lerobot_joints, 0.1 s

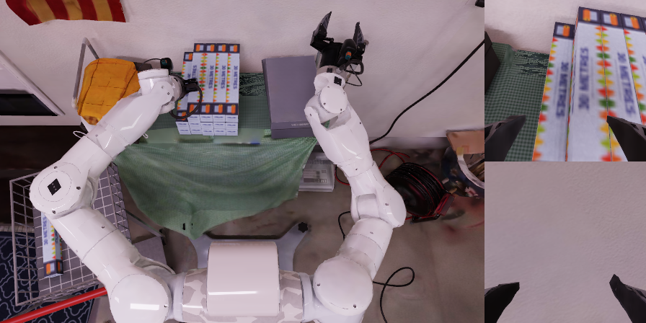R joints -30 -53 50 -89 66 9 -49, 690 -270 379, 95 -25 16, -20 -94 -29, 88. L joints -17 -45 12 -84 -145 34 52, 620 198 188, 63 -6 -78, 6 -99 12, 79. Camera 18 1 1024, 38 0 -93, 0 -100 0
{"right_j1.pos": -30.4, "right_j2.pos": -53.2, "right_j3.pos": 50.2, "right_j4.pos": -89.0, "right_j5.pos": 66.2, "right_j6.pos": 8.7, "right_j7.pos": -49.0, "right_grip.pos": 99, "left_j1.pos": -17.0, "left_j2.pos": -44.8, "left_j3.pos": 11.9, "left_j4.pos": -83.6, "left_j5.pos": -144.8, "left_j6.pos": 33.8, "left_j7.pos": 52.0, "left_grip.pos": 90}

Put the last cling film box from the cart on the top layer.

{"right_j1.pos": -30.4, "right_j2.pos": -53.2, "right_j3.pos": 50.2, "right_j4.pos": -89.0, "right_j5.pos": 66.2, "right_j6.pos": 8.7, "right_j7.pos": -49.0, "right_grip.pos": 99, "left_j1.pos": -18.1, "left_j2.pos": -36.7, "left_j3.pos": 12.6, "left_j4.pos": -94.5, "left_j5.pos": -142.6, "left_j6.pos": 31.9, "left_j7.pos": 53.5, "left_grip.pos": 91}
